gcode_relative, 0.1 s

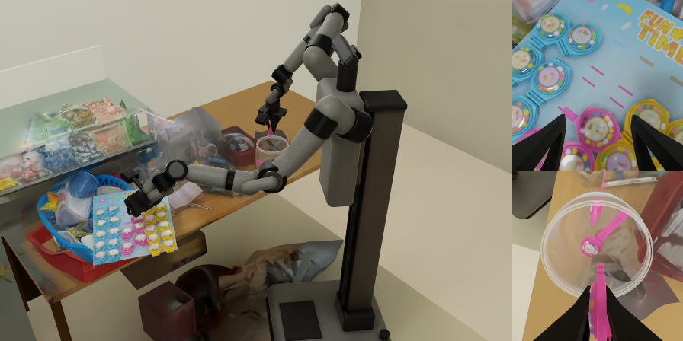R 156 -400 200, -1 0 -100, 82 -58 -1, 10. L 668 69 205, 45 -46 -76, -71 -70 0, 55. Camera 427 1519 1322, -9 -82 -56, -99 11 0

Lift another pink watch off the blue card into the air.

T1 G91 G1 X-0.5 Y0.1 Z-1.0 A0.0 B0.0 C0.0 S0.0
T2 G91 G1 X-0.1 Y0.8 Z-2.0 A0.1 B-0.1 C0.2 S56.1
